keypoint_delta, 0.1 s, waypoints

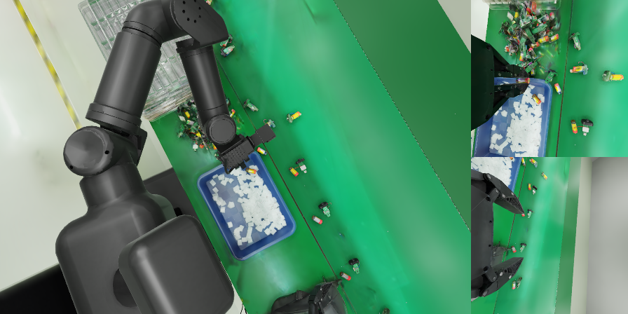R 310 814 -328, 64 59 50, 61 0 -79, 108. L 2 974 75, 1 100 1, 57 0 -82, 15. Camera 1047, 0 100 8, 100 0 0

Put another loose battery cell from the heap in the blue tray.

L490506464491499510507499485
